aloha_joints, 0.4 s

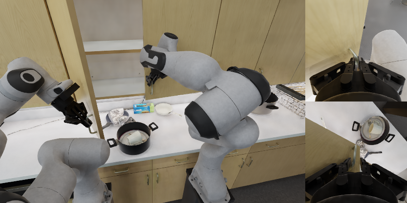R joints -25 -47 43 -141 45 124 94, 424 -77 469, 40 21 -89, -58 81 -7, 28. L joints -9 -80 28 -160 -8 73 53, 124 265 446, -17 -57 -80, -96 28 1, 8. Camera -451 86 889, 83 -16 -53, -19 -98 0
[-0.163, -1.397, 0.497, -2.786, -0.148, 1.279, 0.925, 0.09, -0.441, -0.824, 0.750, -2.460, 0.784, 2.168, 1.635, 0.33]

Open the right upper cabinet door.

[-0.163, -1.397, 0.502, -2.784, -0.151, 1.289, 0.929, 0.00, -0.406, -0.806, 0.754, -2.489, 0.790, 2.166, 1.541, 0.32]
